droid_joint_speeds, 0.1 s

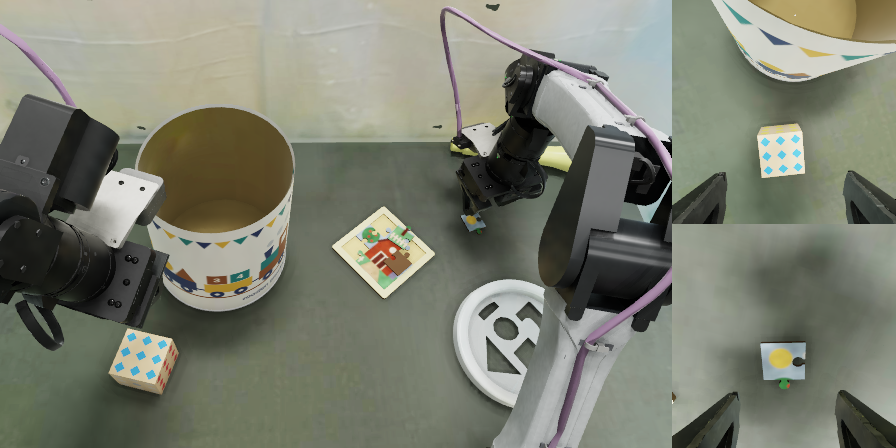R joints -11 128 101 -62 0 -29, 422 -313 52, 1 0 -100, 31 -95 1, 49. L joints -19 68 63 -67 2 0, 232 144 201, 29 -14 -95, -34 -94 3, 60. Camera -3 -3 713, 50 -11 -86, -5 -99 10

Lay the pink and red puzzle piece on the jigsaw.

[0.00, 0.00, 0.00, 0.00, 0.00, 0.00, 0.47, 0.19, 0.02, 0.05, -0.06, -0.01, 0.01, 0.33]
